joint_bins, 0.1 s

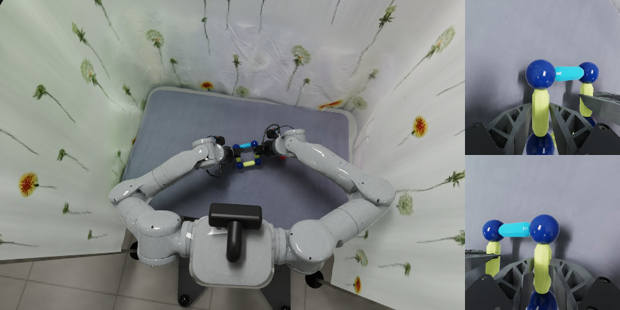R joints -23 -34 -2 -104 128 38 -26, 392 -86 49, 13 50 -86, 23 -86 -46, 18. L joints 59 -49 -35 -114 -131 15 63, 371 1 48, 27 -47 -84, 20 -82 53, 18. Camera -5 8 1216, 31 1 -95, 7 -100 1

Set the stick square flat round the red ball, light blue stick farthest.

127 131 128 128 125 126 132 18 127 124 130 132 129 131 127 14
